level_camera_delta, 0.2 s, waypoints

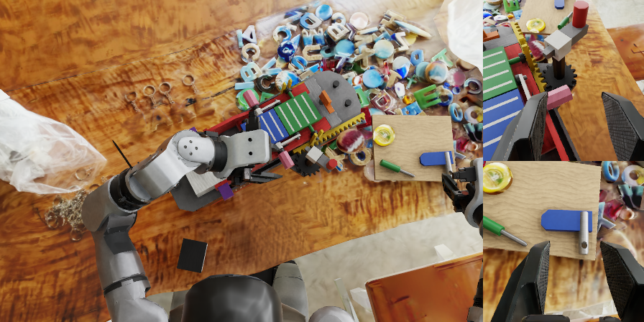R 389 755 147, -3 72 70, 99 -5 9, 38. L 60 693 157, 84 54 3, 4 0 -100, 40. Camera 846, 0 97 23, 100 0 0

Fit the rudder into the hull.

R508501497501502499501 L500500500500500500501
